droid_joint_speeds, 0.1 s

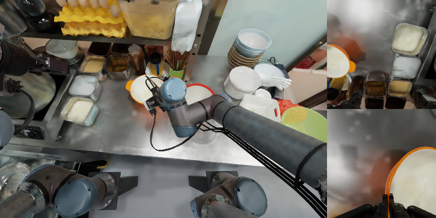R joints 112 -89 128 -155 -86 83, 420 32 154, 38 22 -90, 77 46 44, 4. L joints 72 -125 112 -103 -82 -15, 380 362 426, 48 -1 -88, 0 100 -1, 87. Camera 74 3 769, 44 -1 -90, -1 -100 0

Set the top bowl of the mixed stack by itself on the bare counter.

[0.00, 0.20, 0.07, -0.28, 0.00, 0.00, 1.00, 0.00, 0.00, 0.00, 0.00, 0.00, 0.00, 0.01]
